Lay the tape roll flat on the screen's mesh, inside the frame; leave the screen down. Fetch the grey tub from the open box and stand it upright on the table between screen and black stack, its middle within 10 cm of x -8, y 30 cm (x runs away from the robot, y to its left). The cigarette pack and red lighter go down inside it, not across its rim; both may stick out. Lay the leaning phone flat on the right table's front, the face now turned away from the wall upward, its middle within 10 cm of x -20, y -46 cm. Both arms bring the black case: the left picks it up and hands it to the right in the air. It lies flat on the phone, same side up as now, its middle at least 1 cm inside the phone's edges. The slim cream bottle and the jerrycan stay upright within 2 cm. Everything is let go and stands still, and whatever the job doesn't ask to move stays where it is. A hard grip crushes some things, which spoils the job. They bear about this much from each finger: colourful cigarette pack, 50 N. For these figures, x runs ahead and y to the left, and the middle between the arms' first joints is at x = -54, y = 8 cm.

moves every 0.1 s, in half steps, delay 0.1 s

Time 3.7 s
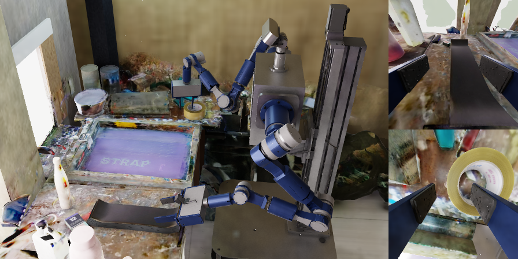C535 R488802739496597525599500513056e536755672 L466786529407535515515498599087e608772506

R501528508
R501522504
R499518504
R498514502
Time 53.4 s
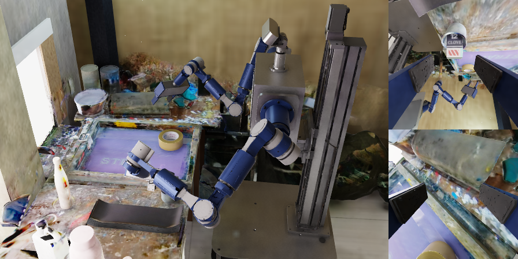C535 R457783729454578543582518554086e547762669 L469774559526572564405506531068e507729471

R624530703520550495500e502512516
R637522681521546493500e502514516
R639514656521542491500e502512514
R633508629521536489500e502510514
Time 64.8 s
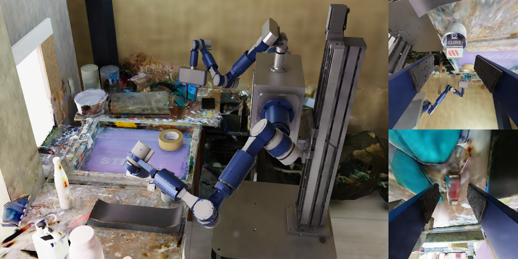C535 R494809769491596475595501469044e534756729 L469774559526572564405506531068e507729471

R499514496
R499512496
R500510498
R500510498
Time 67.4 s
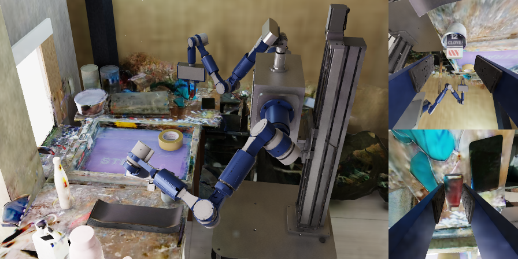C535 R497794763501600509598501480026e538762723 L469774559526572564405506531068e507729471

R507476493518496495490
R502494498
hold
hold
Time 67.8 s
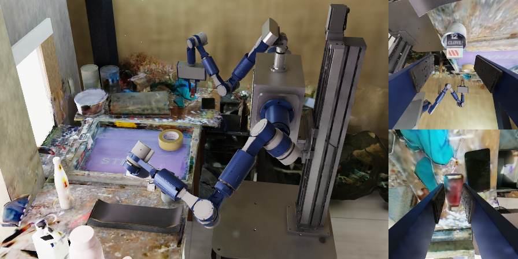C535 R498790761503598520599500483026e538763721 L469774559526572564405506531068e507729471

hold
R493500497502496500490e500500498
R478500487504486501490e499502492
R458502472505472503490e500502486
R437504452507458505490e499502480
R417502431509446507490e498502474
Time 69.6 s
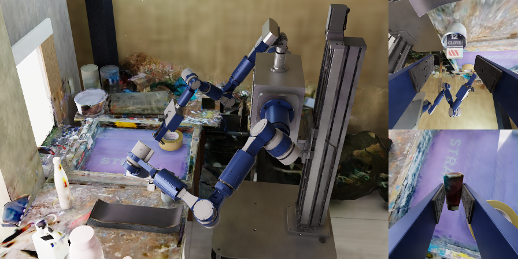C535 R455786645445583487486507599026e539764697 L469774559526572564405506531068e507729471

R588490326500440514490e500494474
R587492356500448512490e501496480
R577496390501458510490e502496484
R560496423499470508490e500498488
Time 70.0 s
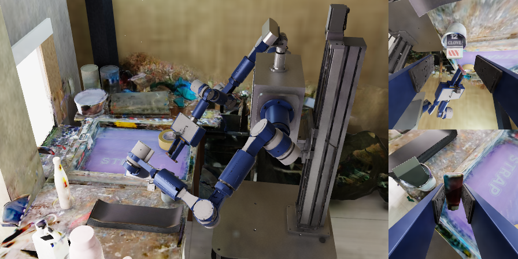C535 R474784605449577461440501580026e539763692 L469774559526572564405506531068e507729471

R536498456499482504490e501500496
R514500484500494502490e500500498
hold
hold
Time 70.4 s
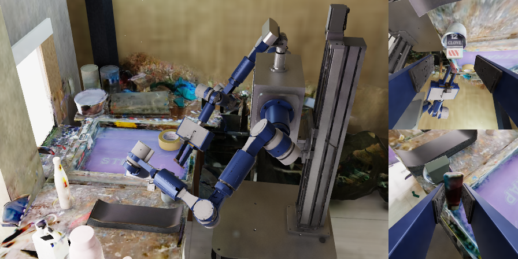C535 R481784596452575455431500573026e539762690 L469774559526572564405506531068e507729471

hold
hold
R497498492491490505490
R494496485481480511490
R492498485477476511490
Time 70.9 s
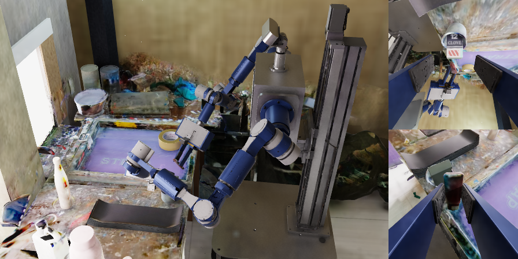C535 R480783595452572449427501569026e540763693 L469774559526572564405506531068e507729471

R492498483477476511490
R492498485480478513490
R494500485480478513490
R494498485477478511490
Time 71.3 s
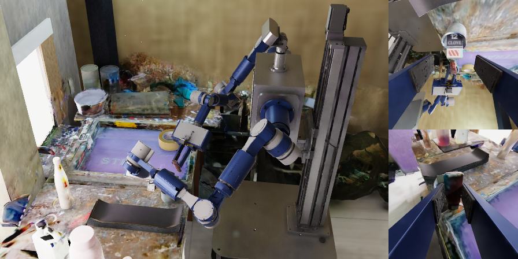C535 R479782590457557430416503554026e543767705 L469774559526572564405506531068e507729471

R492498485477478511490
R492498485479478511490
R492498485479478511490
R492498483481480509490
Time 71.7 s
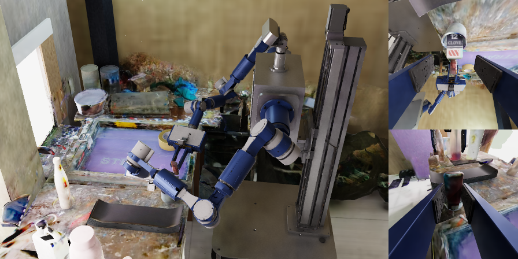C535 R478781587466541415407502538026e543767712 L469774559526572564405506531068e507729471

R493498481481482507490
R493498479485486506490
R493500481490492501490
R498498484494494501490
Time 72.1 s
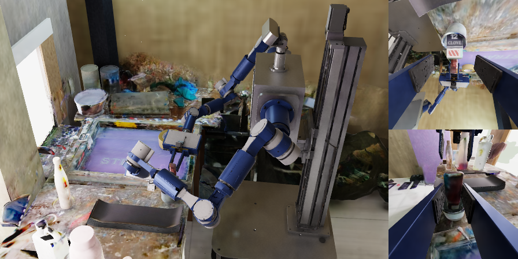C535 R476781583474529408404499526026e543767710 L469774559526572564405506531068e507729471

R498500488
R497500490
R499502490
R499502490
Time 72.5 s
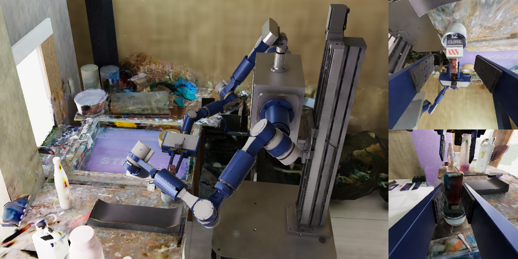C535 R476781580476528407403499524026e543767706 L469774559526572564405506531068e507729471

R497500490
R497500490
R499500494
hold
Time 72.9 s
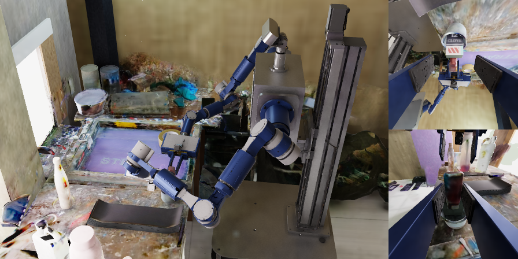C535 R476782579477527407403500524026e543767704 L469774559526572564405506531068e507729471

hold
hold
R500516500
R500534500
R500538500
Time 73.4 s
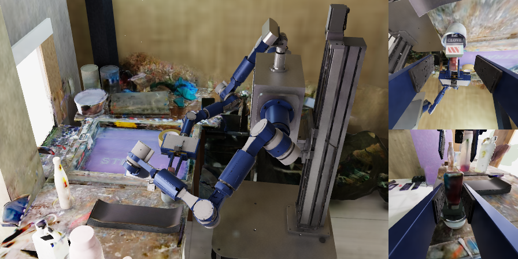C535 R475784579476528407403499524026e544768704 L469774559526572564405506531068e507729471

R500530500
R502524500
R502512500
R500512500
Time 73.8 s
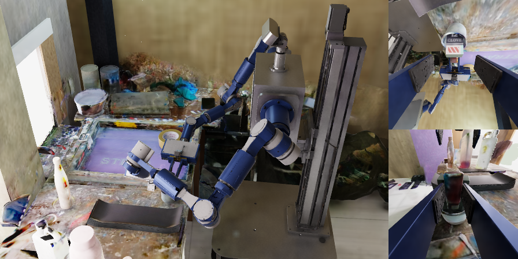C535 R475790579476528407403499524026e546770701 L469774559526572564405506531068e507729471

R500514500
R500512500
R500510500
R500510498
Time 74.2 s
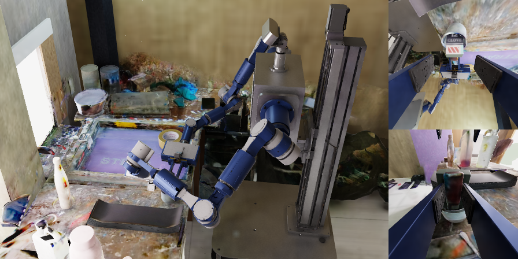C535 R475792579476528407403499524026e547770700 L469774559526572564405506531068e507729471

R500510500
R500508500
R500506500
hold
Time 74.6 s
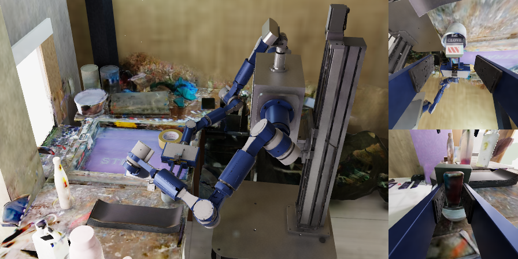C535 R475794579476528407403499524026e548771700 L469774559526572564405506531068e507729471

hold
hold
hold
R500500500500500500514 L484502486493508511500
R500500500500500500514 L468502472485516524500
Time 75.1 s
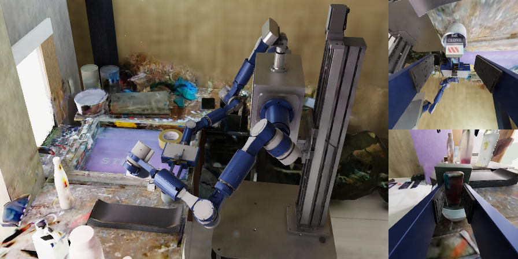C535 R475794579476528407403499524029e548771700 L469774558526573563405506532068e507729471

R500500500500500500506 L459500467482518529500
L459502467484518529500
L459502467484518527500
L459502467482518527500
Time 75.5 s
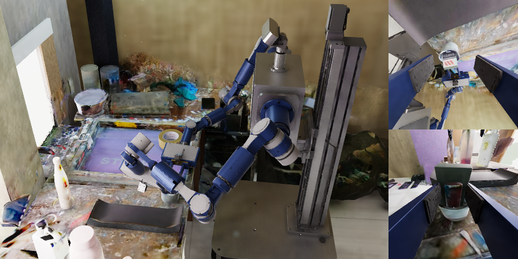C535 R475794579476528407403499524038e548771700 L460775551517584551411492544068e504725473

R505492522 L459500467482518529500
R512484545 L459500467484518529500
R512482557506502499500 L459502467484518527500
R510480557510502497500 L457504468484516527500
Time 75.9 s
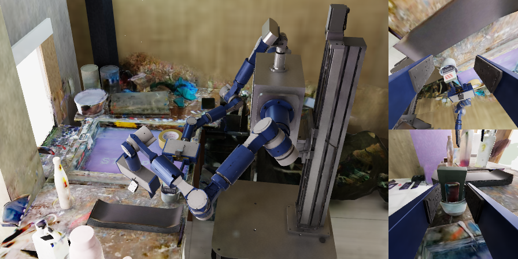C535 R476792584476528407403500525038e548771706 L452776544506592538421481558068e503722474

R506478558518502495500 L455504470484516529500
R504476560525502494500 L455506470482518527500
R500472561530502496507 L453506470482518527500
R500472561531502494507 L452506473484518527500
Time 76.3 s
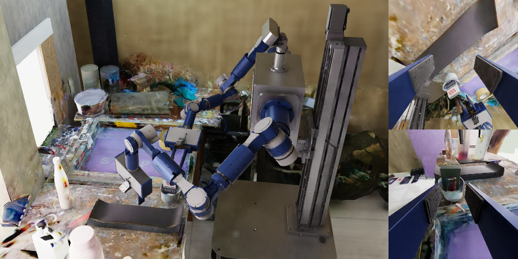C535 R478787596476542412404502527040e543764720 L442777538491596526434474571068e502720474

R500472561531502494505 L450510473486518526500
R500470561529502494500 L448510473484516527500
R500470561529504494505 L448512475484516527500
R500470561531504494500 L446512477483516525500
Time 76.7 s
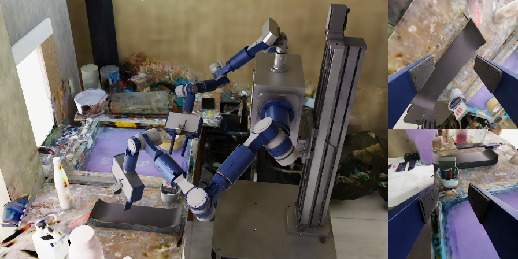C535 R479781609478561424404502529048e533752728 L431778532474595517450472582068e503721473

R502470560531502492500 L444514478483516525505
R502468560529502492500 L443514480486516526505
R502468560529502492506 L443516480485516524505
R502468558529502492506 L440518478485516524500
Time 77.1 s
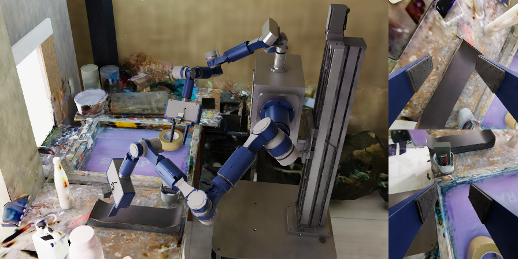C535 R479775622481578440405501532052e525738730 L419781528458590511466473590074e504723472

R502466558529504492505 L439518480485516524500e507534507
R502468558531504492500 L439520482485516524500e505538509
R502468558531502490500 L437520483485516524500
R502466558529502490500 L437520485483516525500
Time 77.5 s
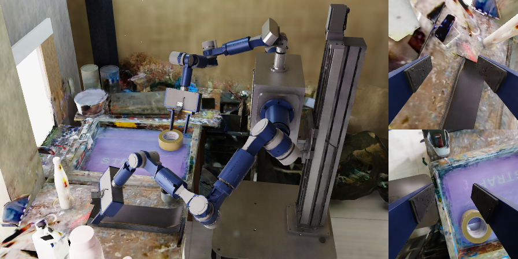C535 R480768634486590459406501534059e519725728 L405784523443582506481479596076e505728473

R501480534516502496500 L439518482483516525506
R501494508 L439518482485516524506
L443518486487514522505
L454516488488512518500
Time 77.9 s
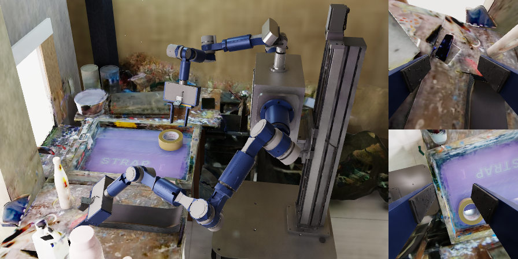C535 R480765640489594469406500535059e517718726 L392787519430571505496489599082e506733474

L462512491490510514500
L479506495495506507500e503520510
L483506496497506507500e505520507
L481508497497506508500
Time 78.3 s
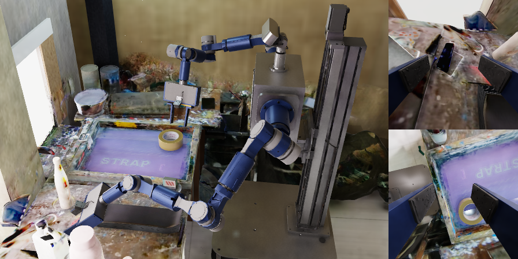C535 R480765640489594469406500535059e517718726 L385789517424565506503495600084e506736476

L483506496495504507500
L485504496497504507500
L488504498497504505500
L490504497497502505500
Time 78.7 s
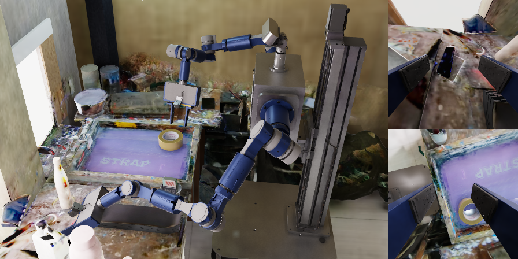C535 R480765640489594469406500535059e517718726 L382791516421562507507498600084e507739477

L490502499
L492502497498502502500
L492502497499502504500
L492502499
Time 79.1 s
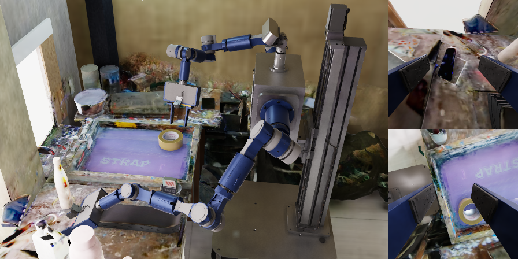C535 R480765640489594469406500535059e517718726 L380791516420560507508500600084e507739478

L496502501
hold
hold
hold
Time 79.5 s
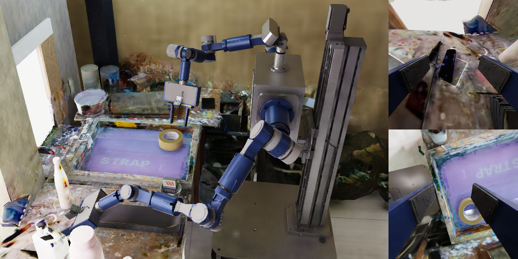C535 R480765640489594469406500535059e517718726 L379792516420559507508500600084e507740479

L491522495
L482544490
L487530496
L490524499500498500500
L487530496
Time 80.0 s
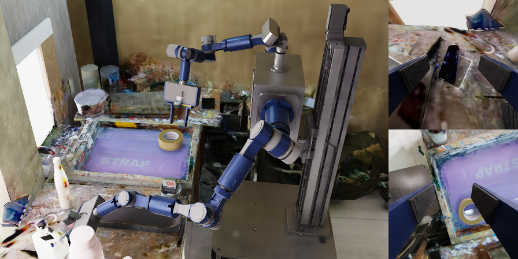C535 R480765640489594469406500535059e517718726 L377798514420559506508500600084e506742481

L489532495
L494520499
L496516501
L498516500
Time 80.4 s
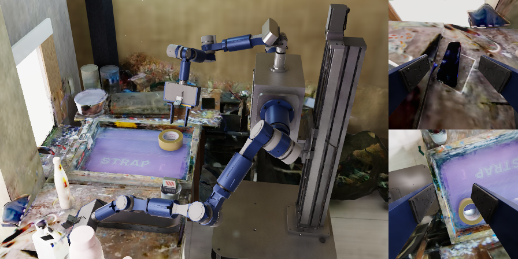C535 R480765640489594469406500535059e517718726 L375803514419559506507500600084e505744485

L498514500
L498512502
L498510500
L500510500
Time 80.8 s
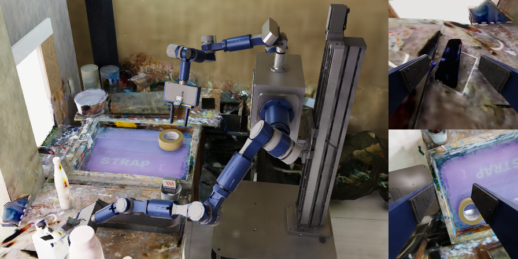C535 R480765640489594469406500535059e517718726 L374806514419559506507500600084e505746487

L500510500
L498510500
L498508500
hold
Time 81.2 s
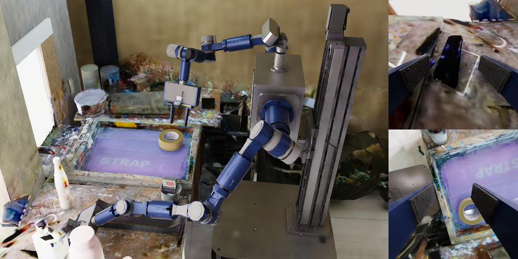C535 R480765640489594469406500535059e517718726 L374808514419559506507500600084e505746488

hold
hold
hold
L500500500500498500470
L500500500500498500470
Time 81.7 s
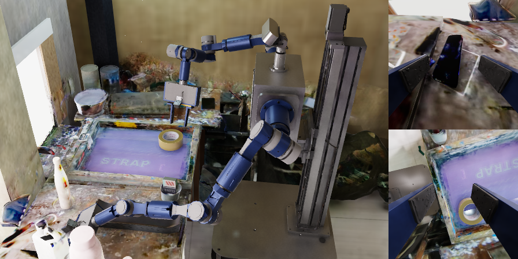C535 R480765640489594469406500535059e517718726 L374808514419559506507500600076e505747488

L500500500500500500488
hold
hold
hold
